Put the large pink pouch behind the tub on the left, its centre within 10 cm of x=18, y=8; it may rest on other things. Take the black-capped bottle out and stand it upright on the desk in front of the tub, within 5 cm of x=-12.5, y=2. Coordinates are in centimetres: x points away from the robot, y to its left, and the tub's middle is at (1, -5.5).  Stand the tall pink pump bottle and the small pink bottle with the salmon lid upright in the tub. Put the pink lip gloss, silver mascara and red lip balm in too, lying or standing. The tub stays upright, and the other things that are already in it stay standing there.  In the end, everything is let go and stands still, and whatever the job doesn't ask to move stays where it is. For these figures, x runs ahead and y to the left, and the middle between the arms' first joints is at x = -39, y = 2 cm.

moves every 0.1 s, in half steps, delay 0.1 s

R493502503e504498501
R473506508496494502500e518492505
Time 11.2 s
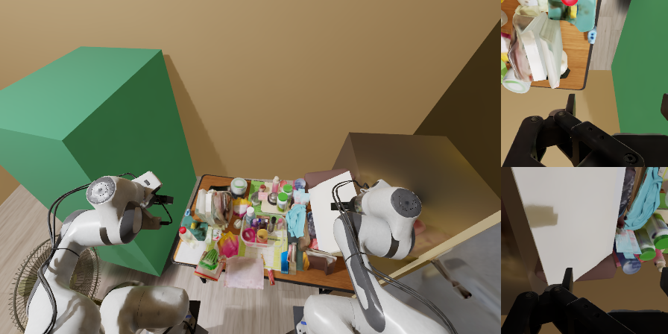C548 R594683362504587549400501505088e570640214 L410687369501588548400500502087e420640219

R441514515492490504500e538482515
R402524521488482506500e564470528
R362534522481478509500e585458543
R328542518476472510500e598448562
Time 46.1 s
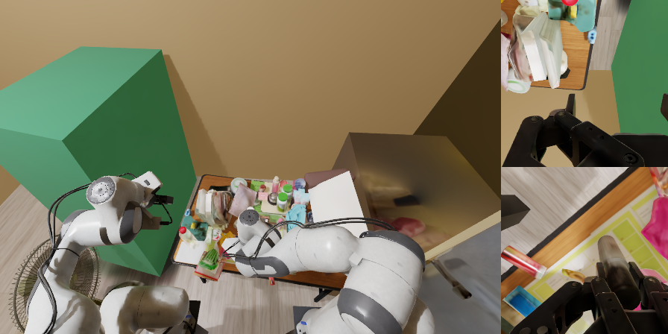C548 R500755344501600501433499574029e565613280 L410687369501588548400500502087e420640219

hold
hold
R500502500500500500526
R500502500500500500526
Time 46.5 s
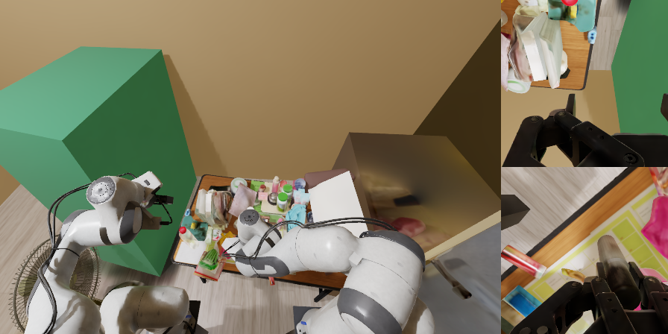C548 R500755344501600501433499574028e564614280 L410687369501588548400500502087e420640219

R500502500500500500526
R497500500500500500518
R494494501502500501510
R494492501
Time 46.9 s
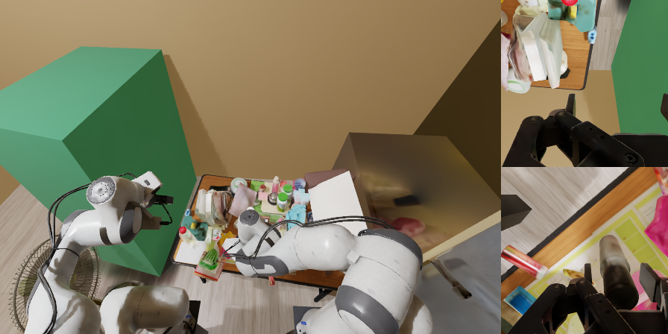C548 R501757343501600501433500574053e564614281 L410687369501588548400500502087e420640219

R494492501
R498492499
R498494499
R501494498
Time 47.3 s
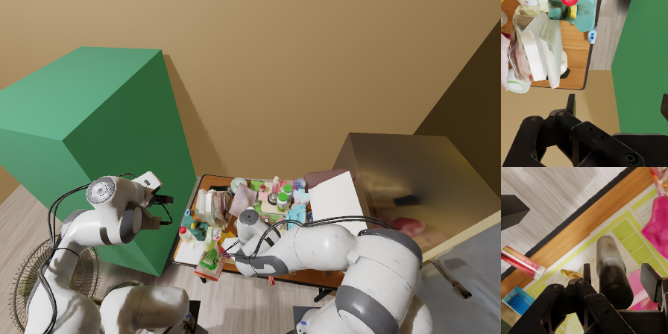C548 R500756344501600501433500574054e564614281 L410687369501588548400500502087e420640219

R501496498
R502496497
R502496497
R502498497
R503500495
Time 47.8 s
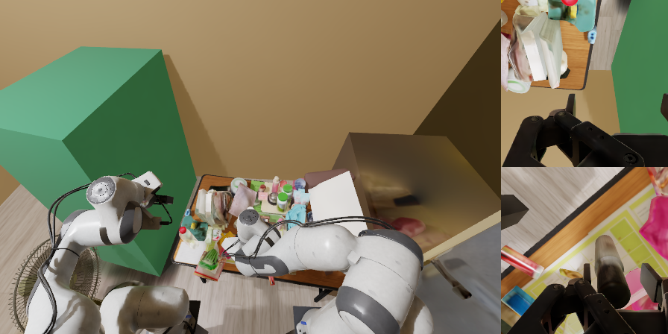C548 R500755344500600502433499574054e564614281 L410687369501588548400500502087e420640219

R503500495
R505502493
R505502493
R503472495 L524508487500500500460
R502440497 L548514473500500500460
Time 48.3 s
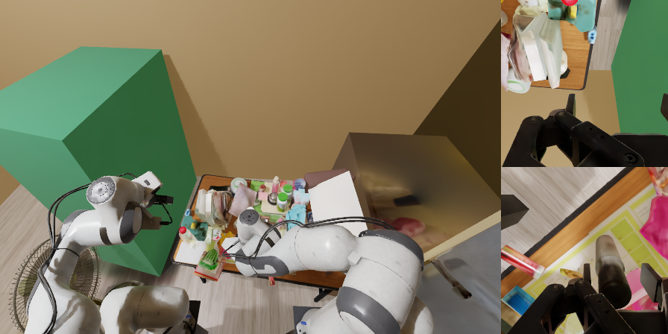C548 R500755344500600502433499574054e565613280 L410687369501588548400500502086e420640219

R501412498 L572522460500498500460
R497416500 L568520460501498498469
R497408500 L572520453502498497479
R499408502495498504500 L573522449502498497488
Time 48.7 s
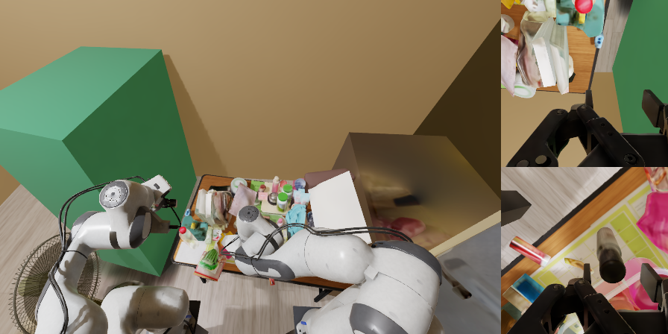C548 R501746344502600503433499574054e569613273 L418689367500588548400499502051e420644216

R500402503494496505500 L582526443
R498420503494494505500 L568522452
R509424511494484505500 L569522451
R522428521492474504500 L573524449502496497500
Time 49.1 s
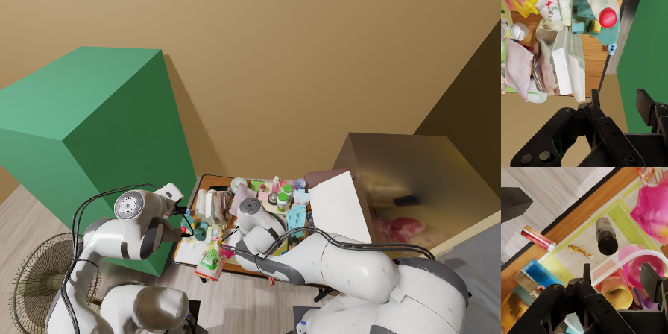C548 R503732345503600504432499573054e576613264 L429692360500588548400499502043e418651211

R534426529492466504500 L581526444502496497500
R526442526492472504500 L562522453
R533446530494470505500 L562522453
R542450534495466504500 L566524451
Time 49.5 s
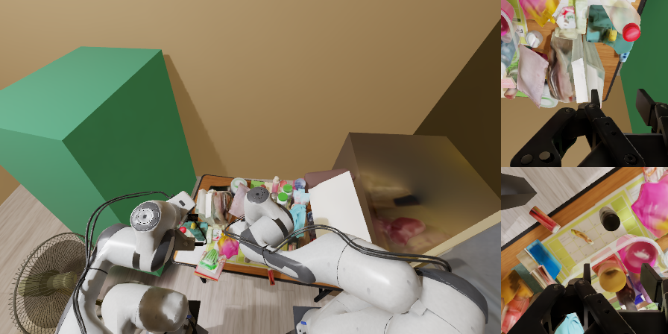C548 R508723348501600503424499564054e580614260 L440695355500588548400499501043e414658208

R553448542496460502500 L577528447502496497500
R542458534497468500500 L560522457
R548464536497468500500 L560524457
R556470539497466500500 L564526454502494497500
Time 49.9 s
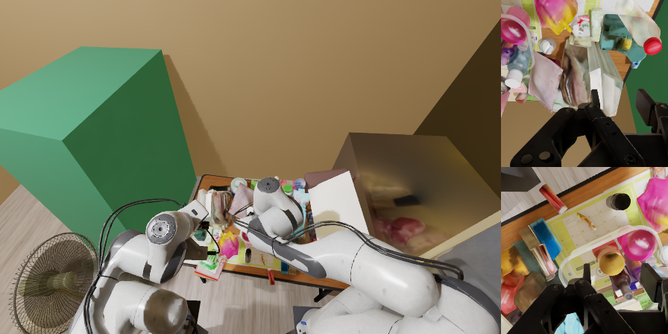C548 R515717352501600502415499553054e584615258 L450698349500587549400499501043e410662206

R570470547497460500500 L573530449501494498500
R556476539497468500500 L556522459
R562478541497468500500 L556524459502496497500
R566480542497466500500 L562526458502496494500
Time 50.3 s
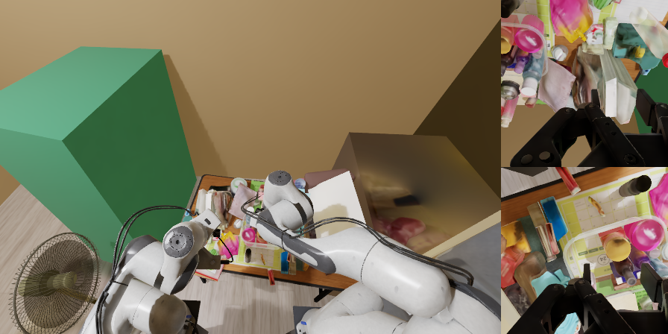C548 R524714357500600502408499539054e587615257 L460701343499587550400499500043e405664206

R577482547497462500500 L572530453502496494500
R563484539497470500500 L555524463501496496500
R566484542497468500500 L559526465502496494500
R570482542497464500500 L566530466502496494500
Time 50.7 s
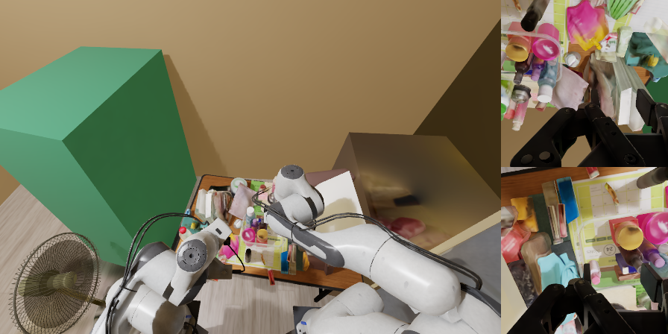C548 R534713361500600502403499526054e589616257 L469704338500586550400501499043e402665207

R580482546497460500500 L578534462503496492500
R564484541497468500500 L566526473503496492500
R566484542497468500500 L571528472501496491500
R570482542498466499500 L577530471502496490500
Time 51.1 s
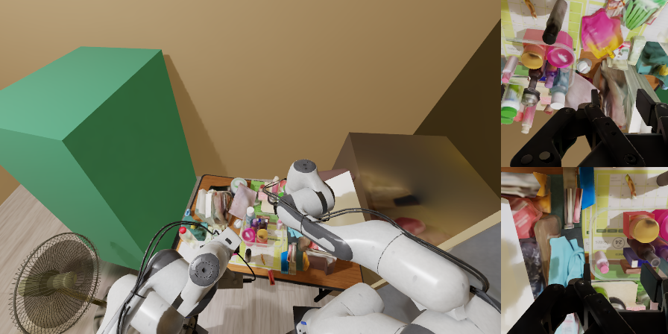C548 R542711365499600502401499513054e590616257 L476708333501586552400503498043e400665208

R581482548498462499500 L587536466504496488500
R566484542498470499500 L570530474502496490500
R568484543497468500500 L571532472502496490500
R573484546497464498500 L577534471502496487500
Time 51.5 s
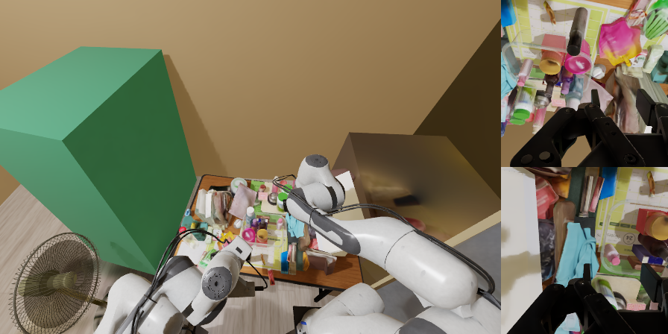C548 R553709370499600502400499497054e592616258 L487713328505584553400508496043e400661209

R584484552497460498500 L587540466504496483500
R568488546497470498500 L570532474504496488500e526486498
R570488547497468498500 L571534472504496488500e531488497
R575490550497466498500 L574534474503496485500
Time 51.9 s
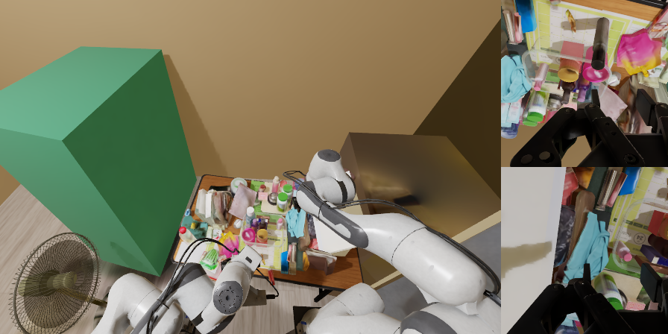C548 R563707374498600502402499482054e593616259 L497718324509583555401513496043e402659210

R586488555497460498500 L584538474505494482500
R571490548497470498500 L566530483505494486500
R573490549497468498500 L565538484504492488500
R576488551498464496500 L569544485504492488500
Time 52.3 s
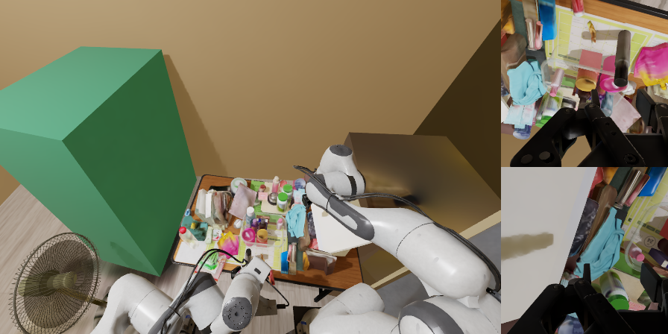C548 R571706378498600502405498470054e594616261 L506722320513581557402519496043e405658210

R587486557498460496500 L577554481505492486500
R571488548498470496500 L561542487502494490500e560500491
R573488549496468495500 L553554491501494491500e563502491
R576488551496464495500 L548564495501492491500
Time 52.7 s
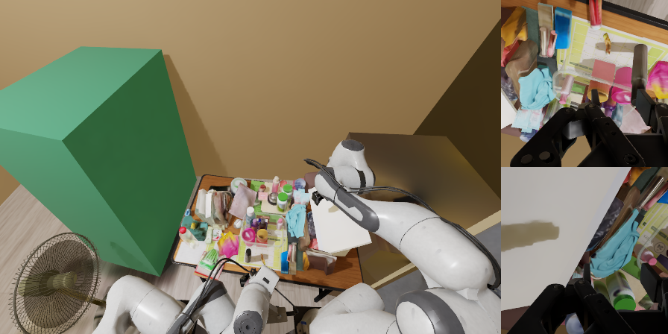C548 R582704383498600502411499455054e594615264 L515730316515579559403523494043e413657209

R586486558496460495500 L548580495504492491500
R569490551498468496500 L538562498503492492500
R544492538497478498500 L532566500502492494500
R519494528497486498500 L529572501499492494500
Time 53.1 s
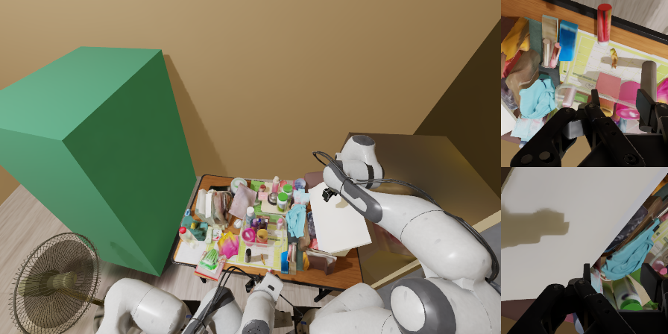C548 R593703387498600502418500443054e593615268 L519740315515578561404525492043e421658208

R505496523497490498500 L528582502499492494500
R504496522498492499500 L523570502499494494500
R505496521498494499500 L522562503501494496500
R506498516 L522552503501494496500e551518497
